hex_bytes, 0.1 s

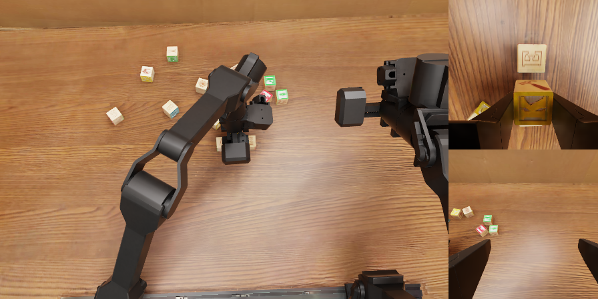R 274 608 346, -4 67 74, 100 0 6, 86. L 23 844 361, 9 100 0, 4 0 -100, 27. Camera 904, -1 93 36, 100 1 0

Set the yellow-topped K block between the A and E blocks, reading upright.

8008008008008008000007FF805895800800800BFE
